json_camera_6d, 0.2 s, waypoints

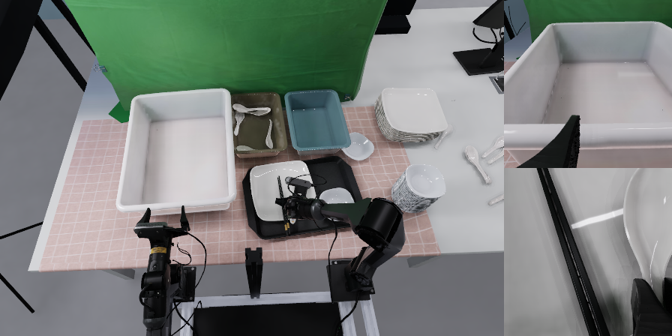R 161 132 1079, 13 8 99, 97 21 -14, 14. L -270 137 924, -7 -76 64, 100 -5 5, 100. Camera 1055, -1 -48 -87
{"right": {"position": [0.161, 0.132, 1.079], "rotation": [0.216, -0.975, 0.050, 0.968, 0.207, -0.142], "gripper": 0.014}, "left": {"position": [-0.270, 0.137, 0.924], "rotation": [0.004, -0.644, -0.765, 0.997, -0.052, 0.050], "gripper": 0.100}}

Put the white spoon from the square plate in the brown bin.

{"right": {"position": [0.150, 0.083, 1.045], "rotation": [0.185, -0.982, 0.038, 0.976, 0.180, -0.121], "gripper": 0.000}, "left": {"position": [-0.270, 0.137, 0.924], "rotation": [0.004, -0.644, -0.765, 0.997, -0.053, 0.050], "gripper": 0.100}}
